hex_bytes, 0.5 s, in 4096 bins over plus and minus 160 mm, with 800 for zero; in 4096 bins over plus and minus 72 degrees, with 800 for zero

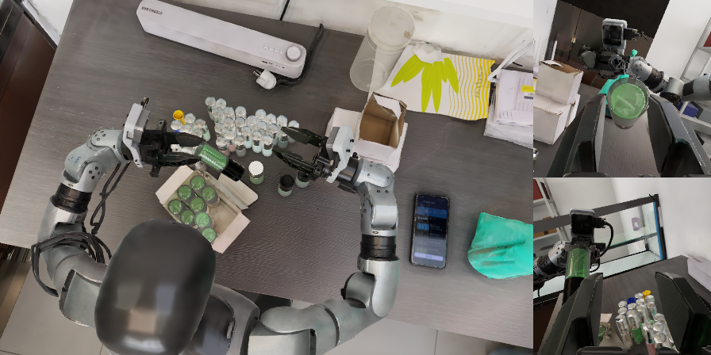R 30 714 230, -91 -10 40, 36 26 89, 37. L -114 713 213, 97 -22 -12, -19 -32 -93, 29. Camera 975, 0 97 23, 100 0 0

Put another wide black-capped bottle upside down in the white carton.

5BA90C6B17A44D47498B25F297588A7B94E3928E02
